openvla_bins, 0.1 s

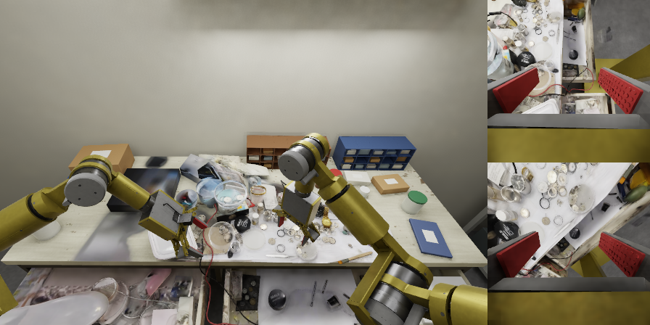R 153 228 738, 0 75 66, 70 47 -54, 83. L -119 231 680, 57 62 54, -1 66 -75, 83. Base. Camera 808, 0 -75 -66

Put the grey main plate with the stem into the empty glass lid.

128 128 128 128 128 128 255 128 128 128 128 128 128 255 132 130 128
